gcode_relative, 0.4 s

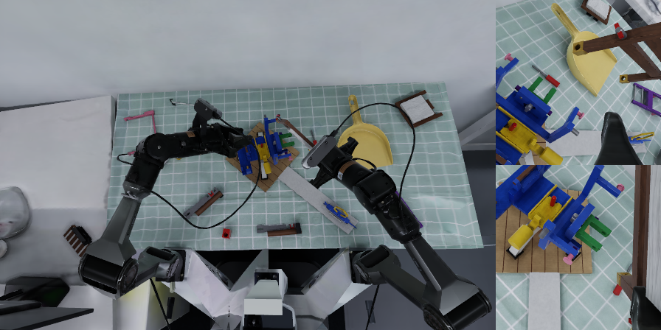R 271 -144 297, 60 33 -73, 70 -66 28, 10. L 300 50 350, 33 -79 -51, -67 -58 47, 36. Camera 0 -11 1062, 30 6 -95, 1 -100 -6

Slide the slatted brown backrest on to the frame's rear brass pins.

T1 G91 G1 X32.5 Y12.0 Z12.7 A-9.4 B-4.4 C6.8 S0.0
T2 G91 G1 X6.5 Y3.7 Z2.3 A-4.1 B8.7 C6.2 S36.8
